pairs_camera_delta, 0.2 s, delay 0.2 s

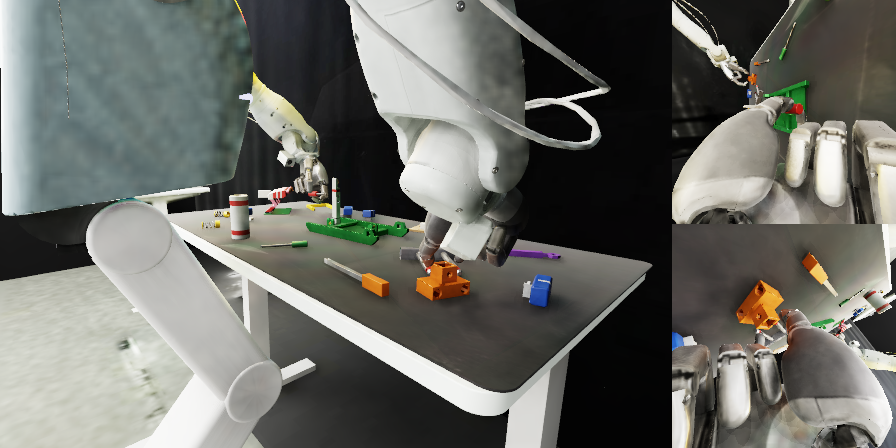R 160 52 508, -18 76 63, -94 7 -35, 42, tips -40 -70 204, -36 -118 203, -18 -75 101, 2 -78 93, 20 -85 82. L -68 -86 1010, -18 59 -79, 36 78 50, 11, tips -41 90 191, -42 110 193, -21 77 100, 0 79 94, 18 86 83. Camera 200, 0 -98 -19

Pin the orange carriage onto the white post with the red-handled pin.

R: position x=-1 y=+8 z=+3 rotation rx=-0.1 ry=+0.0 rz=+0.0 grip=+2 thumb thumb_x=+0 thumb_y=+0 thumb_z=+0 index index_x=+0 index_y=+1 index_z=+0 ring ring_x=+0 ring_y=+0 ring_z=+0 | L: position x=+0 y=+0 z=+0 grip=-11 index index_x=+0 index_y=+0 index_z=+0
